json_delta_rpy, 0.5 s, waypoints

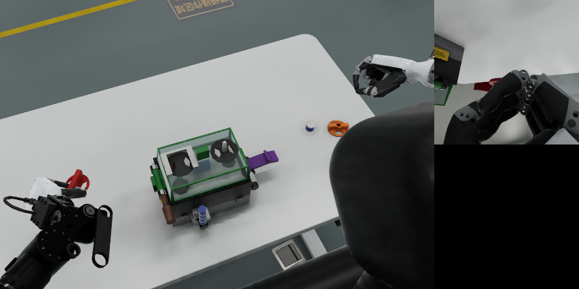R 438 -354 243, 15 95 -27, 99 -16 -1, 0, tips -66 121 182, -75 151 201, -73 119 151, -92 124 140, -112 129 130. L 517 286 131, 56 -58 -59, 67 74 -9, 10, tips 49 120 184, 52 168 194, 53 126 143, 74 131 135, 94 134 126. Camera -26 173 968, 51 -22 -83, -39 -92 0

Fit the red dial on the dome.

{"right": {"position": {"x": 0.1, "y": 0.1, "z": 0.1}, "rotation": {"roll": 0.0, "pitch": -0.1, "yaw": 0.0}, "thumb": {"thumb_x": -0.1, "thumb_y": -0.6, "thumb_z": 0.3}, "index": {"index_x": 0.0, "index_y": 0.2, "index_z": 0.1}}, "left": {"position": {"x": -43.1, "y": -134.1, "z": 63.5}, "rotation": {"roll": -0.4, "pitch": -0.7, "yaw": -33.7}, "grip": 0.00, "thumb": {"thumb_x": 0.0, "thumb_y": -0.7, "thumb_z": 0.1}}}
